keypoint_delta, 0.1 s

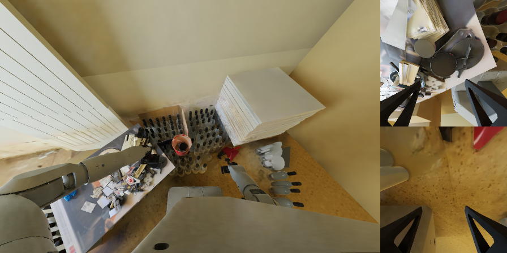R 380 1155 164, -1 100 0, 100 1 1, 89. L -305 915 191, -1 98 -17, 100 1 1, 89. Base. Camera 1002, 1 86 51, 100 -1 0

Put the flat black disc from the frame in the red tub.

R500500500 L501506499506499500497500500 B500500500
